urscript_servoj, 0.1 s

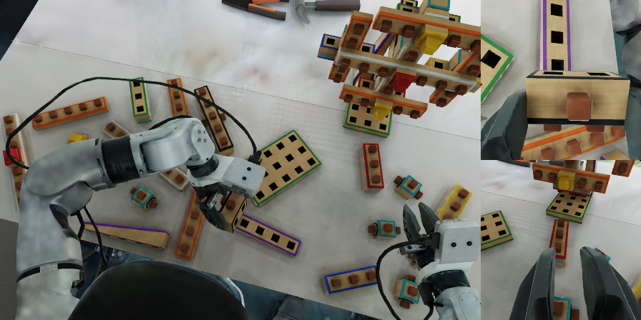R joints 24 -65 -19 -19 63 9 13, 292 -271 135, 91 28 -32, 30 -95 3, 21. L joints -84 46 -72 -1 -41 48 -68, 236 21 75, -34 -45 -82, -94 17 29, 63. Camera 90 -33 687, 37 9 -92, 24 -97 0
servoj([0.4160, -1.1281, -0.3288, -0.3386, 1.0998, 0.1491, 0.2260]) # right
rq_move(190) # right
servoj([-1.4623, 0.8051, -1.2504, -0.0110, -0.7192, 0.8316, -1.1878]) # left
rq_move(59) # left

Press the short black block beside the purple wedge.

servoj([0.4032, -1.1564, -0.3703, -0.2803, 1.1651, 0.1787, 0.2783]) # right
rq_move(191) # right
servoj([-1.4487, 0.8079, -1.2678, -0.0057, -0.6939, 0.8132, -1.1742]) # left
rq_move(186) # left
